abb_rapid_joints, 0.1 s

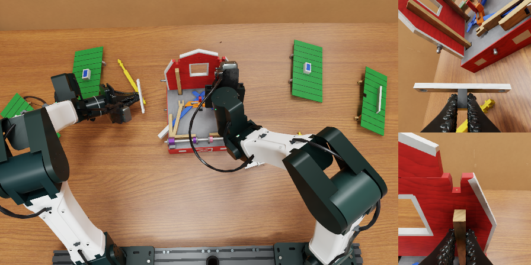R joints 35 114 55 43 30 10, 475 -34 143, 97 4 -26, 4 -100 0, 10. L joints 16 126 70 -8 69 115, 449 219 79, 42 -85 -31, -64 -3 -77, 9. Camera 67 33 789, 35 0 -94, -2 -100 0
T_ROB_R: MoveAbsJ [34.6,114.2,54.9,42.6,30.3,9.5], vmax, fine, tool0;
T_ROB_R: g_MoveTo 9.8;
T_ROB_L: MoveAbsJ [16.3,126.0,70.1,-7.7,69.2,115.1], vmax, fine, tool0;
T_ROB_L: g_MoveTo 9.2;

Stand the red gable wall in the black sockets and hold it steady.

T_ROB_R: MoveAbsJ [34.0,115.0,55.3,42.5,29.9,9.6], vmax, fine, tool0;
T_ROB_R: g_MoveTo 0.0;
T_ROB_L: g_MoveTo 0.0;
